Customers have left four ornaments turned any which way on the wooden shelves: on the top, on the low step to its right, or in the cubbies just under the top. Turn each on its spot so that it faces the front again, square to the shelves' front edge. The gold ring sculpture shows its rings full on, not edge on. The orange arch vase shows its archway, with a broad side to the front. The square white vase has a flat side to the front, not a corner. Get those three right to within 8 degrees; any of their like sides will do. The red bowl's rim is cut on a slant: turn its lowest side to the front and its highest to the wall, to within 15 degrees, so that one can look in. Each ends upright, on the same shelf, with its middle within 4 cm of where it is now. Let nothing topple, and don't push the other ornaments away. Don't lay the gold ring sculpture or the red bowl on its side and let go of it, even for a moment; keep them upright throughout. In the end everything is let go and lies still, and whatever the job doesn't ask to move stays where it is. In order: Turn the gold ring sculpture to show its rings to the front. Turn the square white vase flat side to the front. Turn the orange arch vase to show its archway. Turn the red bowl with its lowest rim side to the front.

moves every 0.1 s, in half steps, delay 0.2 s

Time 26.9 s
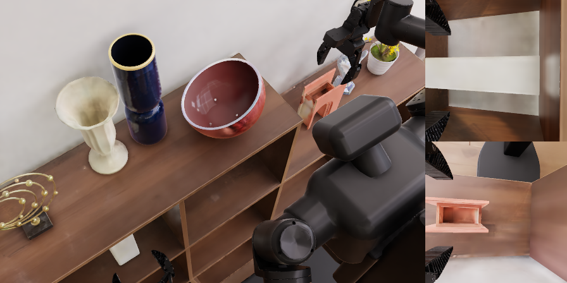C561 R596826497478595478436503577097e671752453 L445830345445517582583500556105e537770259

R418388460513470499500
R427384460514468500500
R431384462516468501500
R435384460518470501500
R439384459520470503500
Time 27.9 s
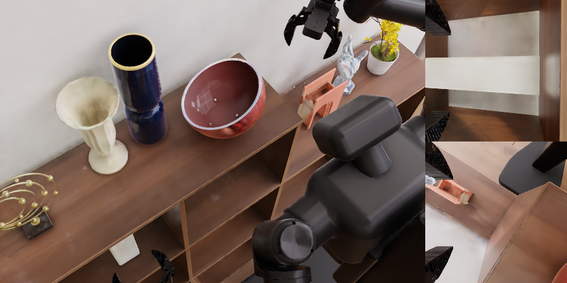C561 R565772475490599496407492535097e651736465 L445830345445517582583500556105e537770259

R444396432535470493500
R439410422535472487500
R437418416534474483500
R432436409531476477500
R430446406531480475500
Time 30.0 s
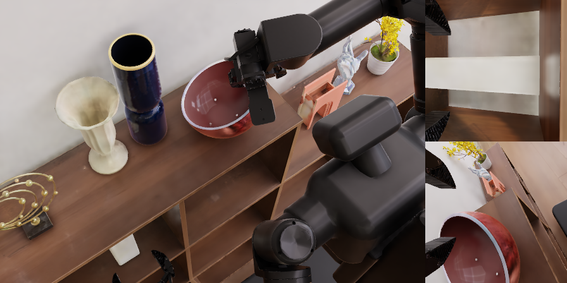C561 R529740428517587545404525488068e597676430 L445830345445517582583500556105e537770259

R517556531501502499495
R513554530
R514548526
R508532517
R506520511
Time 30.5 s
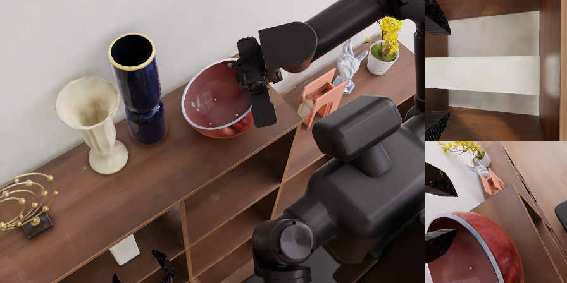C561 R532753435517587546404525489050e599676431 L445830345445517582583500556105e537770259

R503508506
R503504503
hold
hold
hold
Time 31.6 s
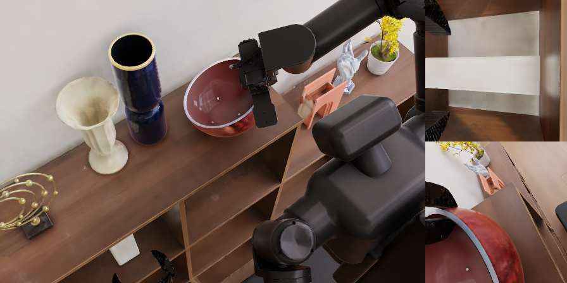C561 R533755437518587546404526489013e600677433 L445830345445517582583500556105e537770259

R500500500500500500487
R497492514500484500490
R493486527500468500490
R490486535500462500490
R484490535500462503490
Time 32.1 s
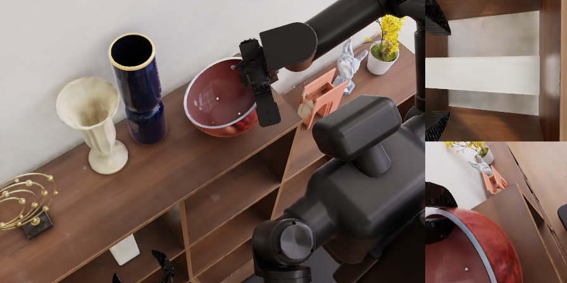C561 R532755438515587547406527481013e601677434 L445830345445517582583500556105e537770259

R483494534500462503490
R482494532500464503490
R480494531499464501490
R477492531499464501490
R473492530499464504490
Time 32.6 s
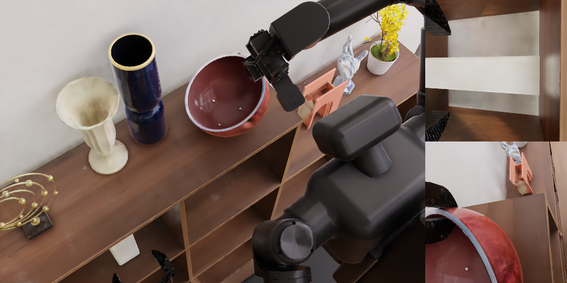C561 R529755446498587550418527449013e608681442 L445830345445517582583500556105e537770259

R469490525499462504490
R469490523500462503490
R467490521500464503490
R465490518499464504490
R463490517497464503490
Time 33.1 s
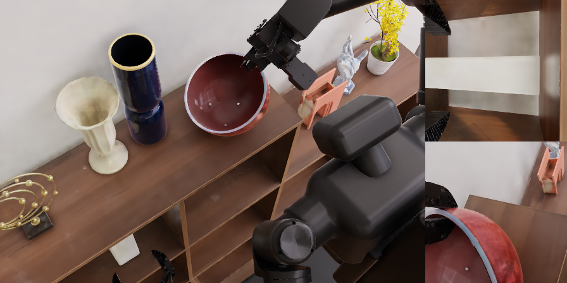C561 R522755454480587545444528422013e610687449 L445830345445517582583500556105e537770259

R463490514497464503490e486534523
R460490511499462504490e480536523
R459490504497462503490
R459490501497464503490
R458490497499462504490
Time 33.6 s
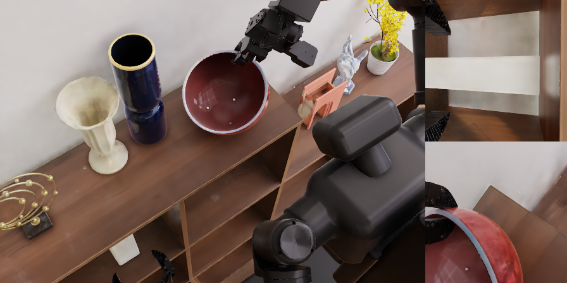C561 R515755457467587536470527408013e607693453 L445830345445517582583500556105e537770259

R458490494497462503490
R459490490497462503490
R458490486496462504490
R456490479494460503490
R456490473494460503490e492504497
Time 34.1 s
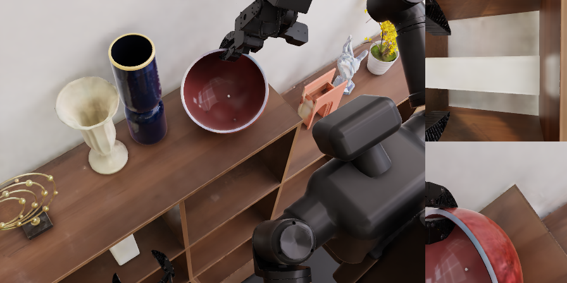C561 R506755459457587525503528404013e600702456 L445830345445517582583500556105e537770259

R459488473497456503490
R458486474500454503490
R456486470500450503490e523464492
R462488473501450501490e523458489
R473488484506456500490
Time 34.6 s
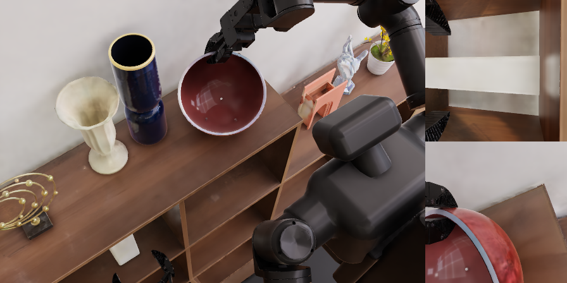C561 R497755454452587506533524409013e597705457 L445830345445517582583500556105e537770259

R473490487504462501490
R475492477501464501490
R477492480500470503490
R482492484500476503490
R484494487500482503490
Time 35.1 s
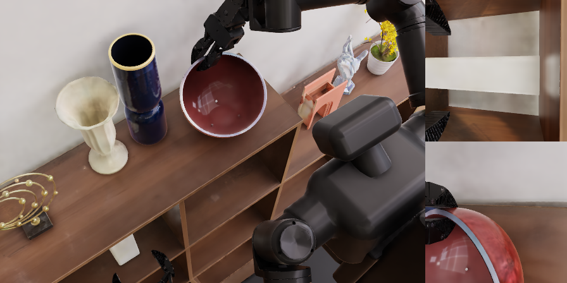C561 R489755448453588488566525429013e599701455 L445830345445517582583500556105e537770259

R487498487500486503490
R490498487500488503490
R492496489500488500490
R493498490500490500490
R490500490500490503490
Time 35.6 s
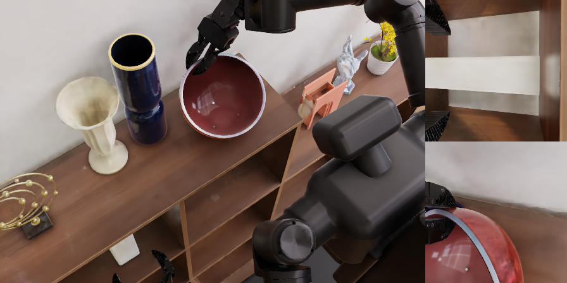C561 R487755446455587482574525437013e598702455 L445830345445517582583500556105e537770259

R493500490500490503490
R496500496
hold
hold
hold
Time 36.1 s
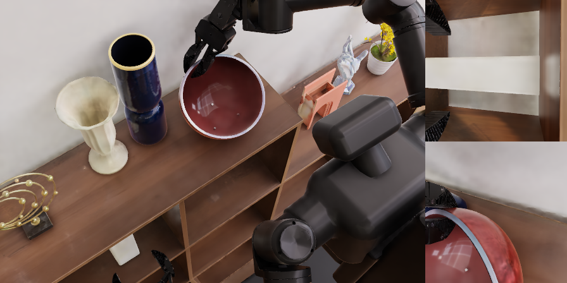C561 R486755444455587479577526442013e597703455 L445830345445517582583500556105e537770259

R497500500500500500526
R499500499500500500526
R500500500500500500523
R500500497500500500510
hold
hold
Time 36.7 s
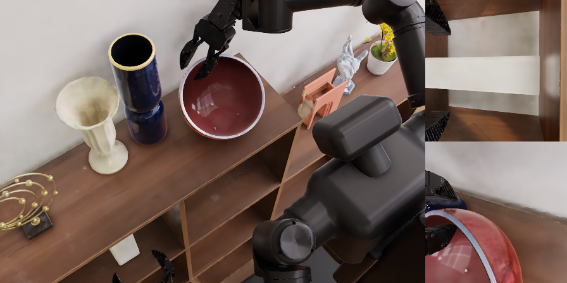C561 R486755444455587479577526442037e597703455 L445830345445517582583500556105e537770259

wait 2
R504492501
R508482503
R521458510
R530440516
R537420523
R541412524
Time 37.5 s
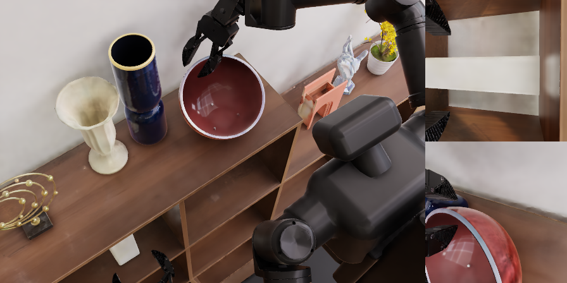C561 R489751445456587479578526443038e599701455 L445830345445517582583500556105e537770259

R538414524
R532422521
R521446516
R513464513
R507484507
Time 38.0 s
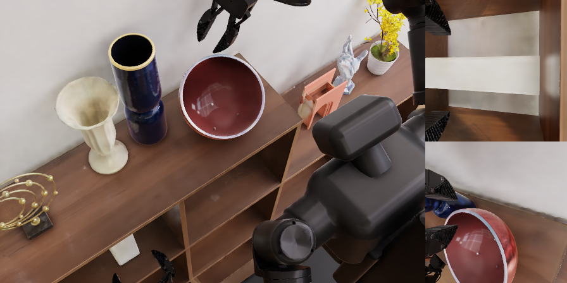C561 R498733449456587479578526442038e606694454 L445830345445517582583500556105e537770259

R503492506
R501498504
hold
hold
hold
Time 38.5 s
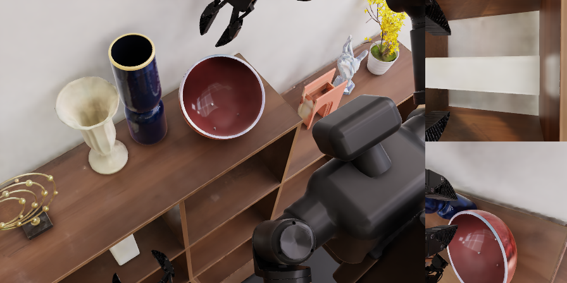C561 R499730450455587479577526442038e608693453 L445830345445517582583500556105e537770259

hold
hold
hold
hold
hold
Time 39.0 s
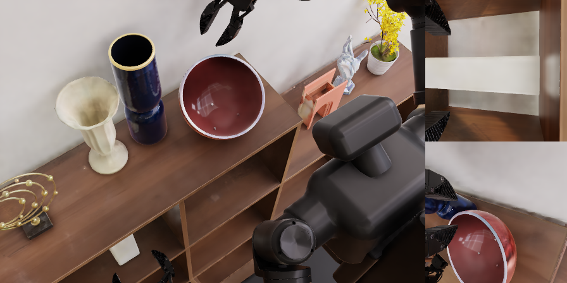C561 R499729450455587479577526442038e608693453 L445830345445517582583500556105e537770259

hold
hold
hold
hold
hold
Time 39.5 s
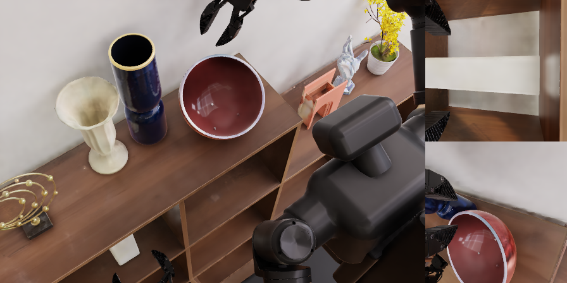C561 R499729450455587479577526442038e608693453 L445830345445517582583500556105e537770259

hold
hold
hold
hold
hold
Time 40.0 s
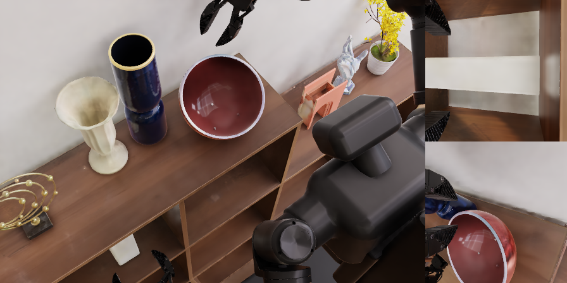C561 R499729450455587479577526442038e608693453 L445830345445517582583500556105e537770259

done
